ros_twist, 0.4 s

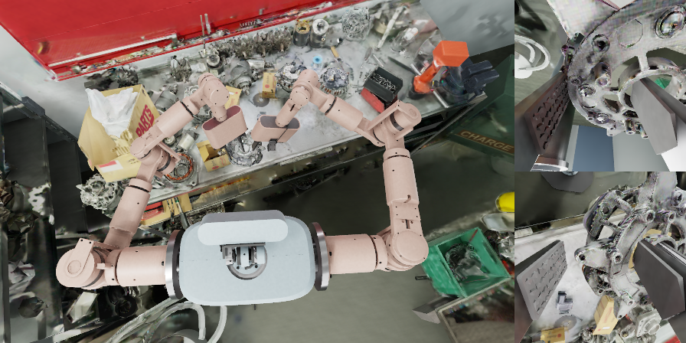R 428 -65 253, -5 34 -94, -8 94 34, 57. L 415 37 246, -31 -19 -93, 55 -84 -1, 51. Camera -29 -20 1253, 34 -2 -94, -6 -100 0

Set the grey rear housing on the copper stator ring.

right_twist: {linear: {x: -0.001, y: -0.005, z: 0.044}, angular: {x: 0.00, y: -0.01, z: 0.01}}
right_gripper: {position: 0.057}
left_twist: {linear: {x: -0.001, y: 0.000, z: 0.020}, angular: {x: 0.00, y: 0.00, z: 0.00}}
left_gripper: {position: 0.010}
